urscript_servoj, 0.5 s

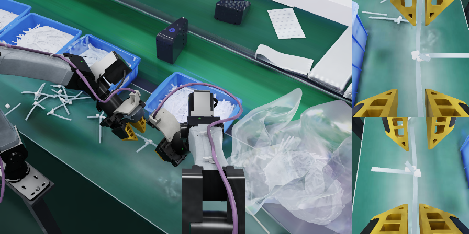R joints 37 95 66 -35 -33 -46, 249 -12 119, -3 65 -76, 100 2 -2, 7. L joints -23 86 49 -26 42 53, 255 80 102, 5 -75 -66, -100 -5 -2, 24. Camera -191 -387 932, 51 39 -77, 60 -80 0
servoj([0.6373, 1.6510, 1.1488, -0.6188, -0.5773, -0.8098]) # right
rq_move(237) # right
servoj([-0.4063, 1.5010, 0.8590, -0.4468, 0.7312, 0.9270]) # left
rq_move(190) # left

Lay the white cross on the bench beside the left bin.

servoj([0.6405, 1.6478, 1.1467, -0.6189, -0.5775, -0.8074]) # right
rq_move(245) # right
servoj([-0.4057, 1.5019, 0.8608, -0.4471, 0.7370, 0.9313]) # left
rq_move(225) # left
